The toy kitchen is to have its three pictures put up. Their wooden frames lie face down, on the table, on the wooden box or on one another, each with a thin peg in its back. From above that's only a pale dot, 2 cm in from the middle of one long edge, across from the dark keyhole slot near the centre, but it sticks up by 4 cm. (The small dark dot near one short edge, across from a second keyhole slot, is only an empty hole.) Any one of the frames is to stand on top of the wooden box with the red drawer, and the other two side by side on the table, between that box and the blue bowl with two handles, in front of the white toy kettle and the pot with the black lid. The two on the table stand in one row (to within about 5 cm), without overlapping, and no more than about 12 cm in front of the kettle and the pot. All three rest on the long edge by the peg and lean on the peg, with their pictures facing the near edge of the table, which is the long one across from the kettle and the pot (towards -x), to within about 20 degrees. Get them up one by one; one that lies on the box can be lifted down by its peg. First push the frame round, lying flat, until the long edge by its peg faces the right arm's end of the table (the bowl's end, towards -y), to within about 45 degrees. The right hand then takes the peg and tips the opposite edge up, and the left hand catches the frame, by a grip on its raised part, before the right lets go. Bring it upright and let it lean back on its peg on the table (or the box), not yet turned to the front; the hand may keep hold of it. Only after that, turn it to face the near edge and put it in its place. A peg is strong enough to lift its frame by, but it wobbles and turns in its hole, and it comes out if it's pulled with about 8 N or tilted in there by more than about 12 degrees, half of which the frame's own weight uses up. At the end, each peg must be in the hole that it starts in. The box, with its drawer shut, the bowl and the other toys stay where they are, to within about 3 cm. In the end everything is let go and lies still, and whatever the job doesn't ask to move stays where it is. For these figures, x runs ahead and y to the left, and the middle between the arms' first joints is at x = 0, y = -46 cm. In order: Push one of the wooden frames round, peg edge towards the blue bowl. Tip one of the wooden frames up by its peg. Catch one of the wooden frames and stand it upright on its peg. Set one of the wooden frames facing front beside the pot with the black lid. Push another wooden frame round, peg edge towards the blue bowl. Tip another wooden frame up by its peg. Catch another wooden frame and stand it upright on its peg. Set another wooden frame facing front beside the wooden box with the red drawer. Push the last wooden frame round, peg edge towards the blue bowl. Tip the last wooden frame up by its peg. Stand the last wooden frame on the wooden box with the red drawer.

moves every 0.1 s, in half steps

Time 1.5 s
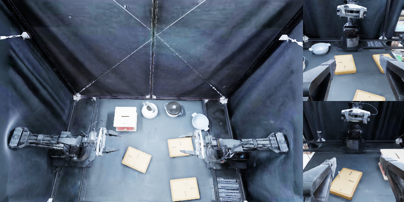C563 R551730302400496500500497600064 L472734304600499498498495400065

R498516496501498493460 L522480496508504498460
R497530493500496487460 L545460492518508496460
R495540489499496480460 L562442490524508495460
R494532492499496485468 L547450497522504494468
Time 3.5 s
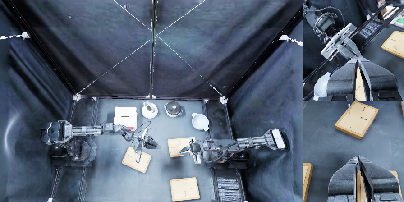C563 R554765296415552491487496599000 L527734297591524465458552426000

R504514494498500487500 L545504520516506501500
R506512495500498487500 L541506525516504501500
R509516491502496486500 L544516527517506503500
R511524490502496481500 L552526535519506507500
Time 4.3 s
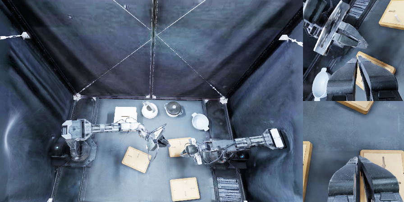C563 R559775295428569490484497599000 L541752303582544464443559443000

R508512494500498487500 L533508535512502503500
R509510496501498488500 L530510539512500503500
R514514491502496486500 L533514540515500504500
R516518492502496481500 L535528545519502507500
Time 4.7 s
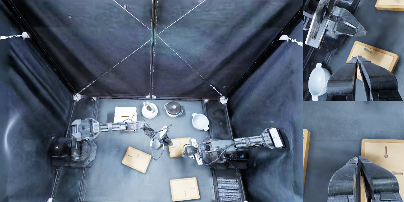C563 R562779295434575491483497599000 L546760307578552465438560449000

R510510493500496487500 L527508538512500503500
R513510494500498487500 L524506541512498501500
R515512495502498486500 L526512545514498502500
R521516497502498481500 L529526551518500505500
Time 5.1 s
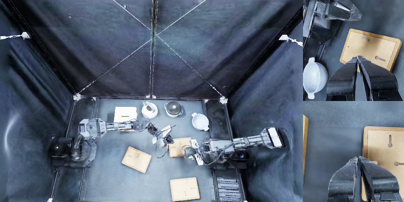C563 R566783295443582491482498598000 L549771313573561468432559456000

R511508495501498488500 L524506541512500501500
R512508497501498488500 L522506545512498501500
R516510497502498486500 L523508551514496502500
R521512497503496483500 L523518553517498503500
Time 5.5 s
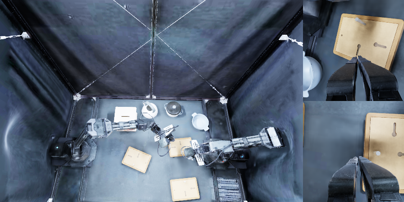C563 R570787295453588492481498598000 L552783320567569473426557464000

R513506496501496488500 L522502545513498500500
R512504497501498488500 L520492541511496499500
R509502496502498490500 L517490541510496497500
R507500497503498492500 L517486536509496496500
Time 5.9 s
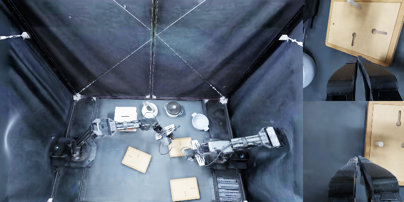C563 R574790295460591493480499598000 L553790324563575477423555468000

R505498496501498493500 L517482534507496497500
R503498496 L516474532506496495500
R503498496500500496500 L516470528505496493500
R500496496 L515468526504496494500
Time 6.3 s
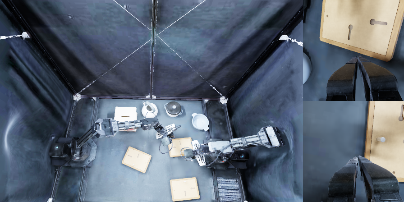C563 R575791295463593494479499598000 L554794327560577480421554470000

R503498496500500496500 L514466524504496494500
R500498496 L514466524504494494500
R500498496499498498500 L516466523505494491500
R498496496 L516460523502496490500
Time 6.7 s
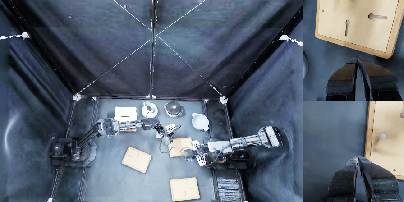C563 R576791295466594494479499598000 L554797329559579481420553471000

R498494496 L516454519502496490500
R496494495 L514452515502496490500
R496494495 L513450514501496488500
R496494495 L515450513501496488500
